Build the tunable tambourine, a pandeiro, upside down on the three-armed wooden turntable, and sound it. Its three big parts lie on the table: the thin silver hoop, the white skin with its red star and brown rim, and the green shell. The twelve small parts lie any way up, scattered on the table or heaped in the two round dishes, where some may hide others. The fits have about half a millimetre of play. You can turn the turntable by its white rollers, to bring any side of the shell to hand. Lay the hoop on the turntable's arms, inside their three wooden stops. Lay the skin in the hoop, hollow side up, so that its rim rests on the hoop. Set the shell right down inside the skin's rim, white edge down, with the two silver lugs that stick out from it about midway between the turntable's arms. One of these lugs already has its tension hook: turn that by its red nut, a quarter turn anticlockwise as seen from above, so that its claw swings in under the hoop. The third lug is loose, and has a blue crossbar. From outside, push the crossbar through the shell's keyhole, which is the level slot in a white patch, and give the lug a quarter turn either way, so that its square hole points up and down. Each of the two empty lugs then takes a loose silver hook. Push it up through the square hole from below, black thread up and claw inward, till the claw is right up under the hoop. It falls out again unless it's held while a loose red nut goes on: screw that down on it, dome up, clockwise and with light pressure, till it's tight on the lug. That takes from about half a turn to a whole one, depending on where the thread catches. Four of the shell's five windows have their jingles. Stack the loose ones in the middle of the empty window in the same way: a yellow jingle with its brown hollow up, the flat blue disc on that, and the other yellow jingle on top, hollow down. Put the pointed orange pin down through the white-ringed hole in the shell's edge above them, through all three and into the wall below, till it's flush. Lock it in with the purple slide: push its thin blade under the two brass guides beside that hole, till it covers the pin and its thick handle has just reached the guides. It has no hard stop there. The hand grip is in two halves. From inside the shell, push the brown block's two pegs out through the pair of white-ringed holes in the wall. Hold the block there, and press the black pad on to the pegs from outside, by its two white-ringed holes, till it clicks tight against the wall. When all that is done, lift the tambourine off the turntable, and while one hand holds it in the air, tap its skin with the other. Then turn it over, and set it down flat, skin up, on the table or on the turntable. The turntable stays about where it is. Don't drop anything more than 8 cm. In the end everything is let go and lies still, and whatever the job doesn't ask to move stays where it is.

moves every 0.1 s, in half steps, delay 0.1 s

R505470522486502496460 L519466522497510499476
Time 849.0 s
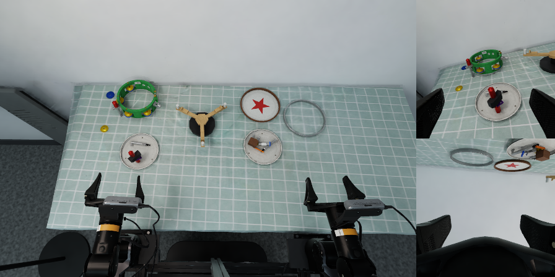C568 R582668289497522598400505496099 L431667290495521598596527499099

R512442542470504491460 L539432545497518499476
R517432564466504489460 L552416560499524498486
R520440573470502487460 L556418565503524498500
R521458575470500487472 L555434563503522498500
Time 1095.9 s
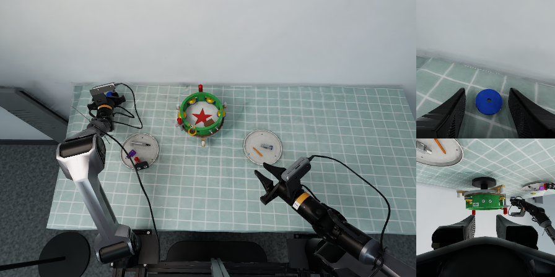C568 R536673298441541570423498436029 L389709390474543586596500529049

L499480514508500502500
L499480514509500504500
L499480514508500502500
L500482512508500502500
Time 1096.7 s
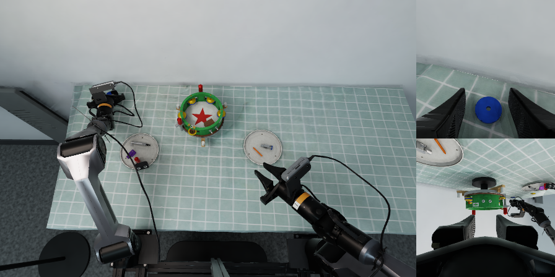C568 R536673298441541570423498436029 L388707391473540587596500529049

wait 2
L500506500
L500512500
L501516502
L501518502
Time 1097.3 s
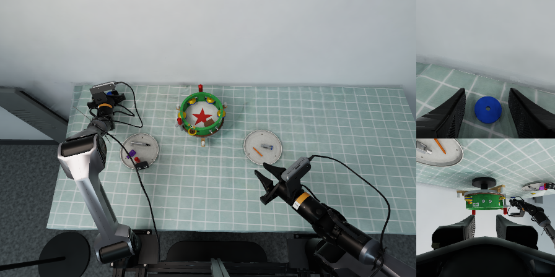C568 R536673298441541570423498436029 L388708392473540588596500529049

L501516502
L501516502
L501516502
L501510502
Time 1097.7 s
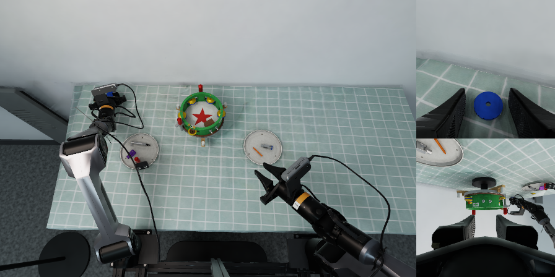C568 R536673298441541570423498436029 L388711392473540587596500529049

L501508502
L501506502
L501504502
L500506500
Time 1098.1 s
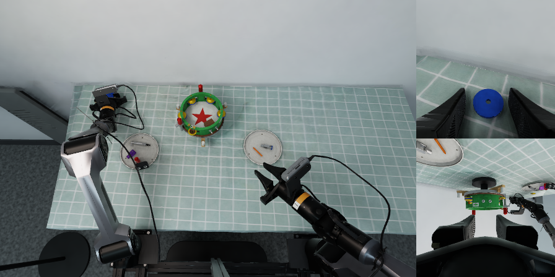C568 R536673298441541570423498436029 L388712392473540588596500529049

L500506500
L500506500
L500506500
L500508500
